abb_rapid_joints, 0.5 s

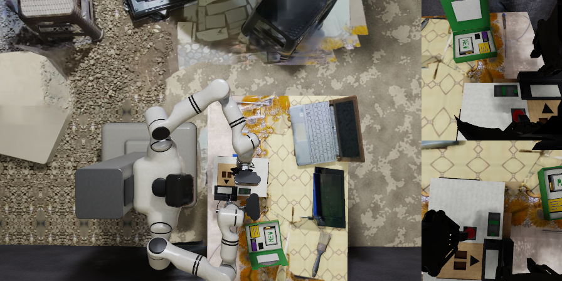R joints 89 70 -125 -96 -75 -100 261, 261 -88 143, -1 -1 -100, 5 -100 1, 36. L joints -72 -66 130 92 70 69 -147, 308 15 119, -3 -47 -88, -100 6 1, 0. Camera 201 215 1998, -1 -3 -100, 100 0 -1
T_ROB_R: MoveAbsJ [88.7,70.5,-125.1,-96.2,-74.9,-99.7,260.6], vmax, fine, tool0;
T_ROB_R: g_MoveTo 36.1;
T_ROB_L: MoveAbsJ [-72.3,-66.3,129.9,92.2,70.2,68.6,-146.8], vmax, fine, tool0;
T_ROB_L: g_MoveTo 0.0;

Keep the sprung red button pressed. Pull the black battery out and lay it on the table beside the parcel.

T_ROB_R: MoveAbsJ [89.4,71.1,-125.5,-100.1,-74.6,-97.5,270.6], vmax, fine, tool0;
T_ROB_R: g_MoveTo 36.6;
